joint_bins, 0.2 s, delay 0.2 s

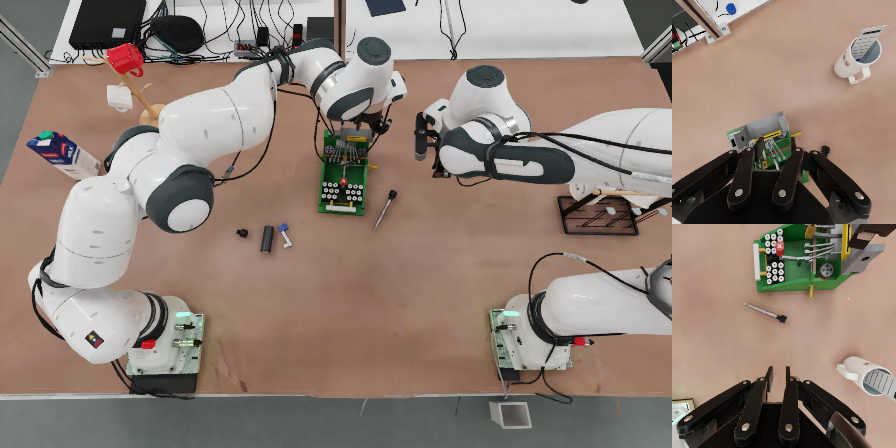R joints -2 -5 36 -138 5 133 -54, 395 -262 190, -1 0 -100, 99 -10 -1, 24. L joints -44 46 -12 -67 18 119 -32, 531 -66 198, 18 -5 -98, -43 -90 -4, 46. Camera -88 20 1054, 35 1 -94, 0 -100 -1

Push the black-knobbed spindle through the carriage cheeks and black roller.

128 154 127 141 128 129 78 110 153 113 109 94 119 133 208 132
